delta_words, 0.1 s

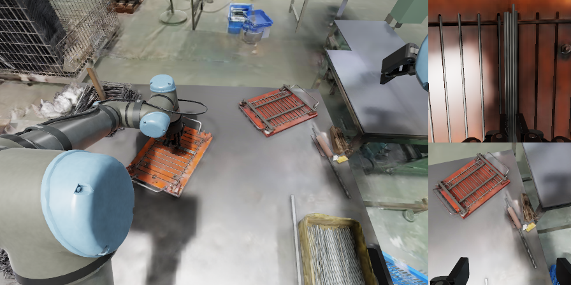R 394 283 362, 11 88 46, 97 0 -24, 88. L -155 727 530, 0 100 0, 41 1 91, 12. Camera 768, 0 80 60, 100 0 0

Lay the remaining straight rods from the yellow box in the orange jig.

R right 0 tipaway 0 L right 3 down 6 away 9 tipaway 1 ccw 1 tipright 1 close 12
